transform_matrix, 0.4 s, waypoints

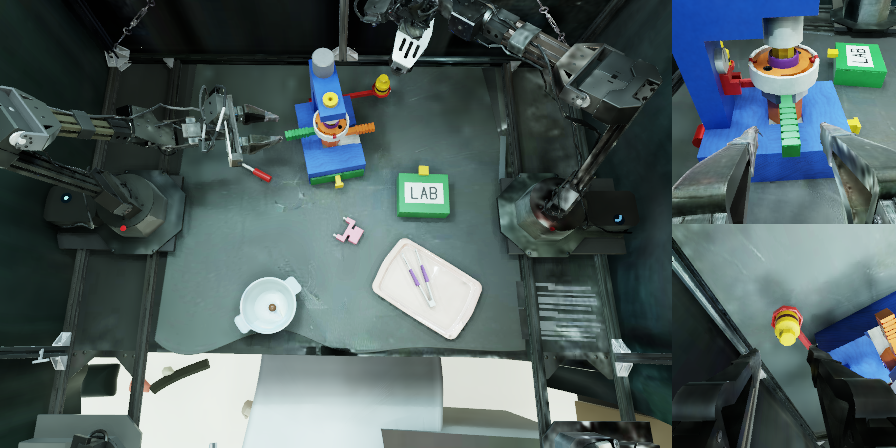R 306 -126 163, 8 19 -98, -92 40 0, 39. L 147 144 150, 21 -96 -21, -98 -21 0, 40. Camera -300 20 983, 27 -1 -96, 1 -100 1
right matrix: -0.389 -0.918 0.084 0.306 -0.897 0.398 0.191 -0.126 -0.209 -0.001 -0.978 0.163; gripper: 0.039
left matrix: 0.039 -0.978 0.206 0.147 -0.203 -0.209 -0.957 0.144 0.978 -0.005 -0.206 0.150; gripper: 0.040

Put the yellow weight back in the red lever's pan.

right matrix: -0.396 -0.915 0.076 0.301 -0.897 0.403 0.180 -0.163 -0.195 0.003 -0.981 0.177; gripper: 0.040
left matrix: 0.045 -0.977 0.207 0.148 -0.211 -0.211 -0.954 0.145 0.977 -0.001 -0.215 0.150
